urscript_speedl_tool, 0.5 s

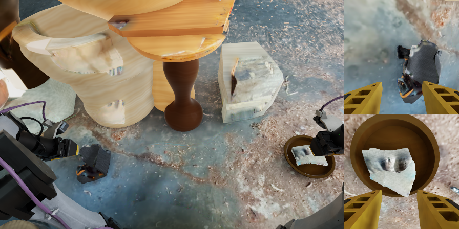R 441 625 254, -2 100 -2, 100 2 6, 43. L -416 626 279, 32 93 16, 95 -33 1, 49. Camera 712, -6 82 56, 100 8 0

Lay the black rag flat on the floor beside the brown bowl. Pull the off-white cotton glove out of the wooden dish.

speedl(in_tool([-0.001, 0.002, 0.033, 0.00, 0.00, 0.00]), a=5) # right
rq_move(139) # right
speedl(in_tool([-0.001, -0.013, 0.045, -0.25, 0.05, -0.04]), a=5) # left
rq_move(123) # left
